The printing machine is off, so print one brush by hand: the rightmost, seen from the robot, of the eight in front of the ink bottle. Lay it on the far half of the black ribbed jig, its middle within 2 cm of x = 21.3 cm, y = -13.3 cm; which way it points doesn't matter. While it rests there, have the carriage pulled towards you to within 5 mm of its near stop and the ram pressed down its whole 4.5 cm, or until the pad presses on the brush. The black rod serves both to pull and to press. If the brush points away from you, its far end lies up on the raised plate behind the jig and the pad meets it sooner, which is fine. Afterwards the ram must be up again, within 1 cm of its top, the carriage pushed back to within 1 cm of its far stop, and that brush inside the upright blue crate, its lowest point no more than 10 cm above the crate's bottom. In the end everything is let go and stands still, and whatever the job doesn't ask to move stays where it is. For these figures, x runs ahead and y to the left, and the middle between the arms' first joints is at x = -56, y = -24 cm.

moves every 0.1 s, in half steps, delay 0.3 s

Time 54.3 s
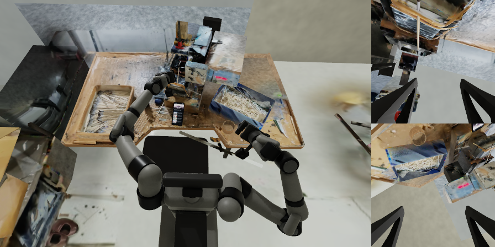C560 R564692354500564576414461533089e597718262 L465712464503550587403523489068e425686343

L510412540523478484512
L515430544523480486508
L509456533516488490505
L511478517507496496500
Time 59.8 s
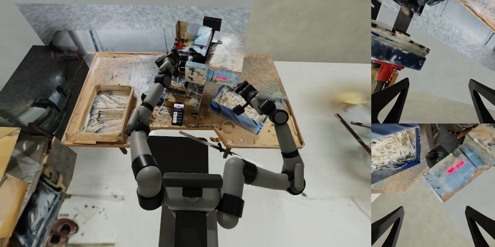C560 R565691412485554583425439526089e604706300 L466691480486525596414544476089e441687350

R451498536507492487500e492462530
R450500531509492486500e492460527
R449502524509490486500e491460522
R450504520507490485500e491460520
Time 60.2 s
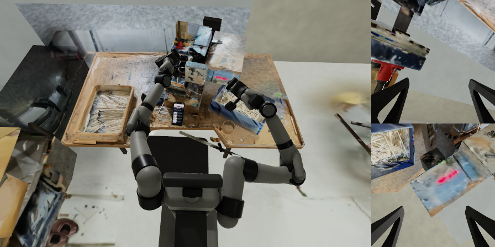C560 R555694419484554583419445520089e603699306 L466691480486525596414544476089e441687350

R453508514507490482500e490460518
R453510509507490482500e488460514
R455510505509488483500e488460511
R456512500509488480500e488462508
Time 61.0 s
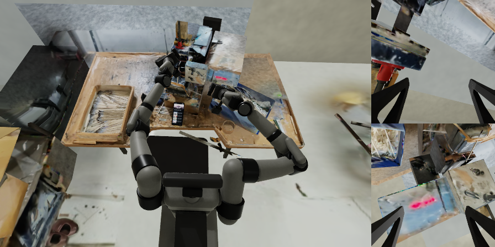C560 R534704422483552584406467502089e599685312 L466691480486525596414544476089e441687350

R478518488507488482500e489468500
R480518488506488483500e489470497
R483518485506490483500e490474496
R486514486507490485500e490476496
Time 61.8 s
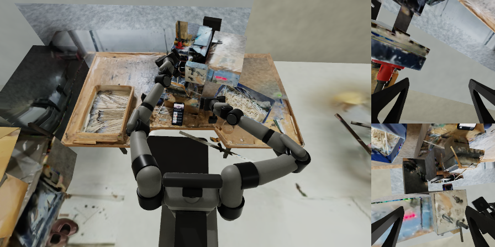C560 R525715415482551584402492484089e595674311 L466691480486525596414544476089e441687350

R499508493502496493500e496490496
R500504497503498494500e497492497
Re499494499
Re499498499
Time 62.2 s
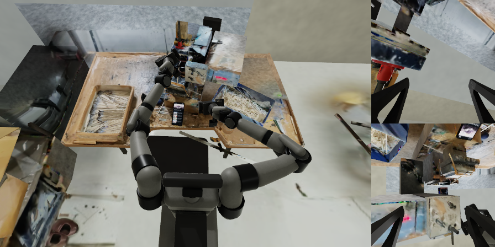C560 R524718412482551584402498480089e595671310 L466691480486525596414544476089e441687350

hold
hold
hold
hold
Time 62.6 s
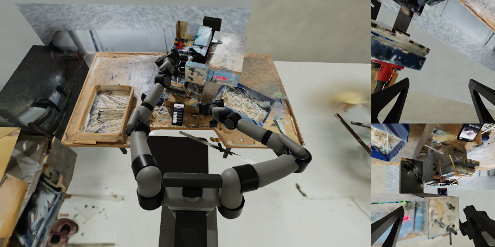C560 R524718412482551584402500480089e594670310 L466691480486525596414544476089e441687350

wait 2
L501500504
L504500510
L508500512
L515494510
L517494509
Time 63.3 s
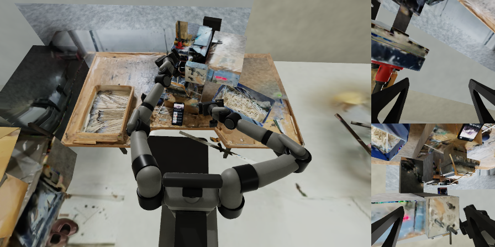C560 R524718412482551584402500480089e594670310 L465692481485525596414545475089e443687351

L513496507
L510498504
L508500506
L508500509
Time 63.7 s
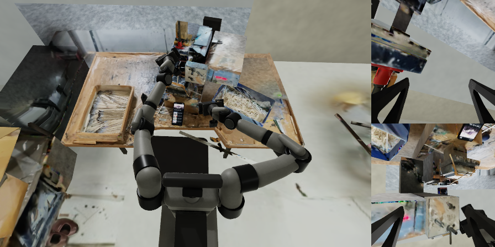C560 R524718412482551584402500479089e594670310 L467692483485525596414545475089e447685352

L513498507
L515496507
L515496507
L515498507
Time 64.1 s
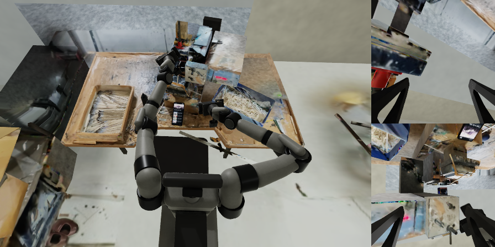C560 R524718412482551584402500479089e594670310 L467692485485525596414545475089e452684353

L518500507
L520502506
L517506503
L514518500
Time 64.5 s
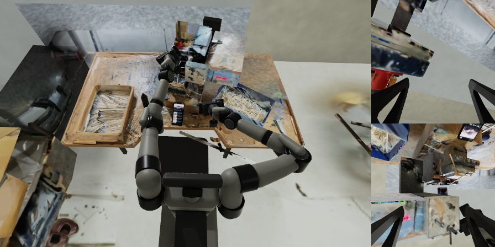C560 R524718412482551584402500479089e594670310 L467690487484524596414545475089e458683353

L507512499
L506500500
L504500499
hold
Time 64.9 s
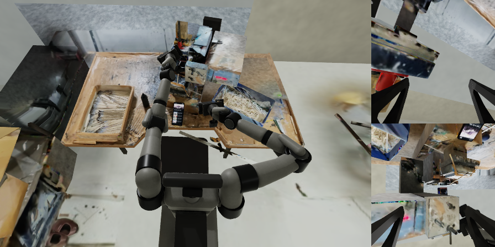C560 R524718412482551584402500479089e594670310 L469691487486525596414545475089e460684354

hold
L496498501
hold
hold
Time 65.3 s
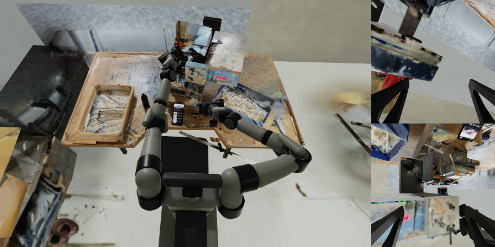C560 R524718412482551584402500479089e594670310 L471691487487525596414545476089e460684354

L506506500
L503504500
hold
hold
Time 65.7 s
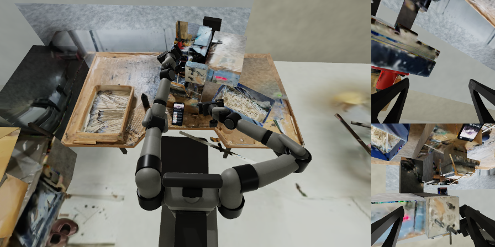C560 R524718412482551584402500479089e594670310 L469690487486525596414545476089e460684354

hold
L500504500
L500514500
L500524500
L494528500
L486538500497498500500
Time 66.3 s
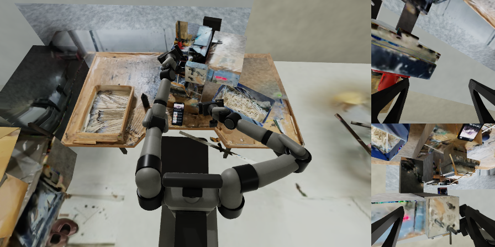C560 R524718412482551584402500479089e594670310 L471692487487525596414545476089e460684354

L486552500491498503500
L487552498491498503500
L486570497487498501500
L485582495483498502500
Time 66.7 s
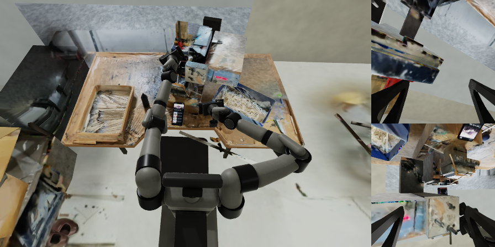C560 R524718412482551584402500479089e594670310 L471692487488523597413545478089e460685354

L485584495483498502500
L480598494479498504500
L479612492476498507500
L480612491474496505500
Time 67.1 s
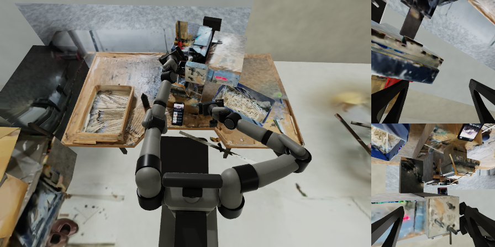C560 R524718412482551584402500479089e594670310 L471692487488522597414546479090e459685354

L480614491474496502500
L476616490473496504500
L475618488472496505500
L479616484470496506500
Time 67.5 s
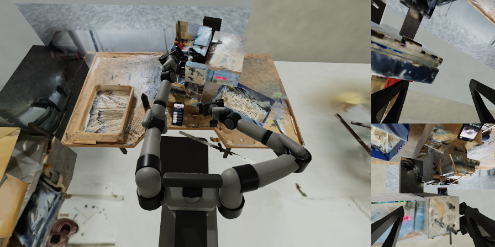C560 R524718412482551584402500479089e594670310 L471692487488523597413545479091e459685354

L478616483466496508500
L471616481466494508500e483514500
L471618478466494508500e476516498
L472616474466496508500
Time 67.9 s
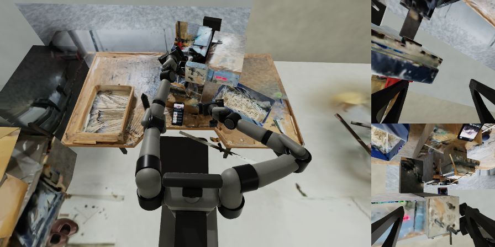C560 R524718412482551584402500479089e594670310 L471692486488526596413543478091e458683353

L468618472464496509500
L467616471464496509500
L465616467463494510500
L464614462463494510500
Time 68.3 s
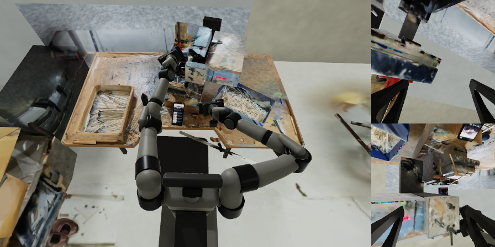C560 R524718412482551584402500479089e594670310 L470692484488532594412541475091e454680352

L463614461463496513500
L464614460463496513500
L464614460464496512500
L470616465466496511500
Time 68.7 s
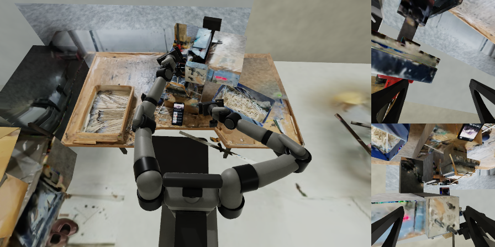C560 R524718412482551584402500479089e594670310 L469692479487540591412537471091e448679351

L471616467470496509500
L468618467474496511500
L471618467474498508500
L468620472474494508500
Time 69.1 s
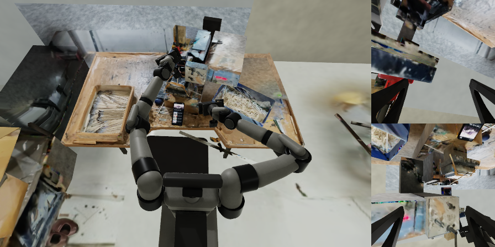C560 R524718412482551584402500479089e594670310 L468691475486545588411534469091e442677349

L474622473474496508500
L474622473476496507500
L475624471476496507500
L477624473474496508500
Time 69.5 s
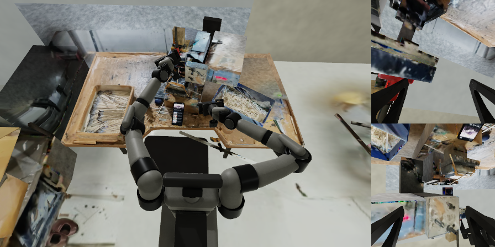C560 R524718412482551584402500479089e594670310 L467691472486545588411533469091e437677347

L475626474474496508500
L475628474474496508500
L478628477474496508500
L478614477476496507500
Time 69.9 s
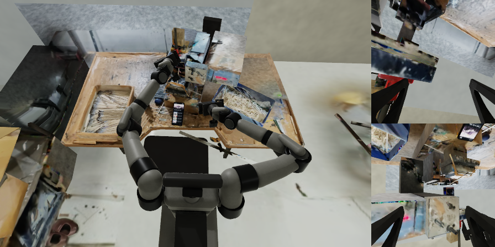C560 R524718412482551584402500479089e594670310 L466691470486545588411533469091e434678346

L478600474479496507500
L479600478479496507500
L481604485479496507500
L482606487479496507500
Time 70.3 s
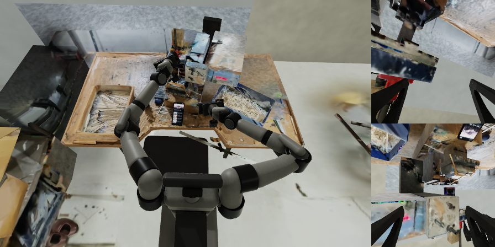C560 R524718412482551584402500479089e594670310 L466691468486545588411533469091e432678345

L482608487479496507500
L500500500500500500500
hold
L499508499
L494508500
L494508500
L494508500
L496508498
L497508500
L497508500
L500506500
L499508499
L499506499
L500506500
L496476490
L496446479
L503424486511506509495
L516412499524514516495
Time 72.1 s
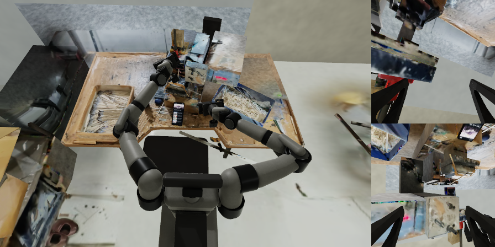C560 R524718412482551584402500479089e594670310 L466691467487546588411533469091e431677344

L528404506532520519492
L534414506531522521492
L534418506531520521492
L534416506531520521492
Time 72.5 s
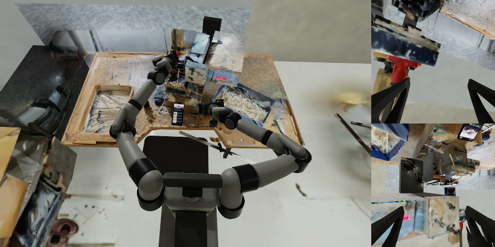C560 R524718412482551584402500479089e594670310 L467681466489537592406527479083e429674343

L534414506531520521492
L534416506529520519492
L538420508529520519492
L537422509531520521492
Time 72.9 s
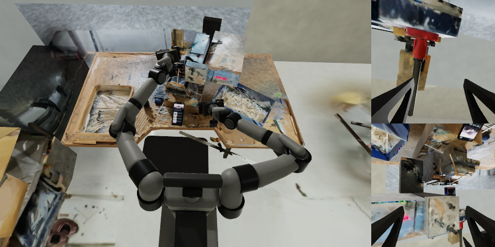C560 R524718412482551584402500479089e594670310 L472669467498519598401514496070e431671342

L528442515522514512492
L522460520511508503492
L519468517508504500492
L518468516507504499492
